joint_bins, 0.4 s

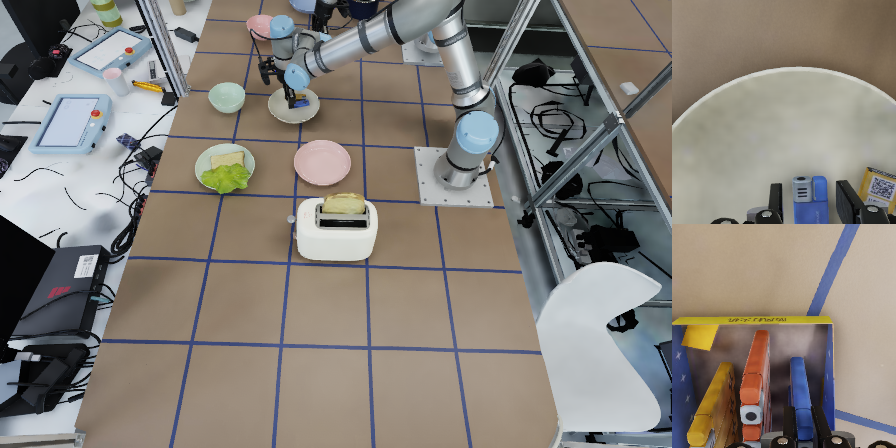R joints 86 -80 127 -152 -84 -204, 513 -244 79, 24 10 -97, -36 93 0, 12. L joints -104 -124 -92 -53 87 -31, 598 66 34, -2 -5 -100, 29 -96 4, 38. Camera 456 1138 999, -4 -49 -87, -100 -1 5

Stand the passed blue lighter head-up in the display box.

129 128 128 127 126 129 80 128 126 127 131 128 128 113
